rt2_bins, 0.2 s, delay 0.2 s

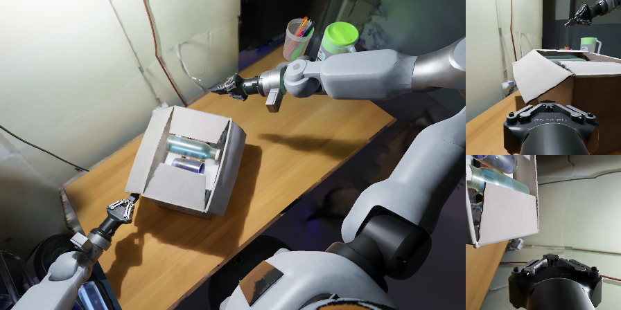R 581 -255 314, 72 55 -43, 34 26 90, 0. L 520 124 141, 38 -90 -22, -92 -39 1, 0. Camera 147 11 963, 30 -25 -92, -63 -77 0

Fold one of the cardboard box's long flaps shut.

0 128 128 128 128 128 128 255 125 126 161 136 133 139 255
